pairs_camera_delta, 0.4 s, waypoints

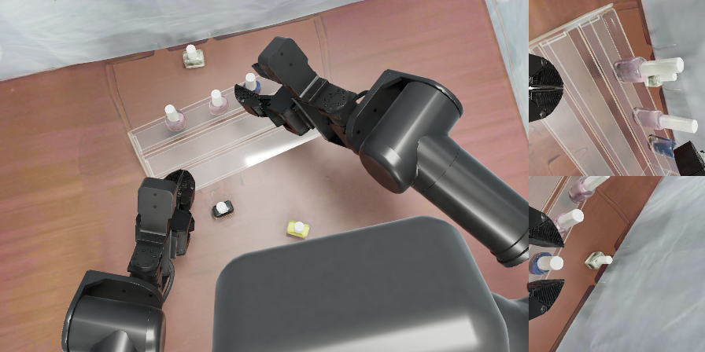R -20 -151 1049, -55 -33 77, 64 -76 13, 37. L -139 6 1113, 12 -59 80, 99 17 -3, 0. Camera 1137, 0 -16 -99

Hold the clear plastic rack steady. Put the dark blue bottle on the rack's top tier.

R: position x=+8 y=+5 z=-13 rotation rx=+0.1 ry=+0.0 rz=+0.0 grip=+1 | L: position x=+0 y=-1 z=-3 rotation rx=-0.2 ry=+0.0 rz=+0.0
